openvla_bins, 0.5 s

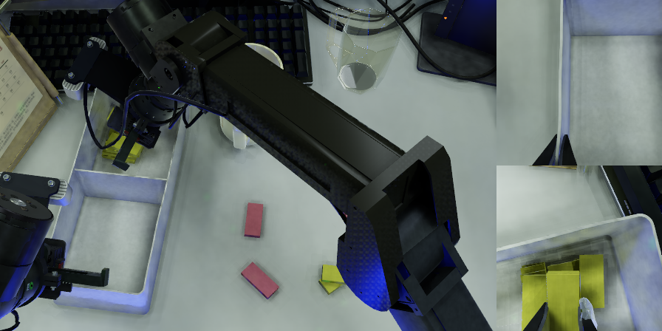R -150 -57 785, -46 21 86, 36 -85 39, 19. L -224 101 687, 4 -6 100, 99 13 -3, 2. Camera 711, 4 -51 -86

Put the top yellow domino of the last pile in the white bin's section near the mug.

128 128 128 128 128 128 20 128 128 128 128 128 128 1
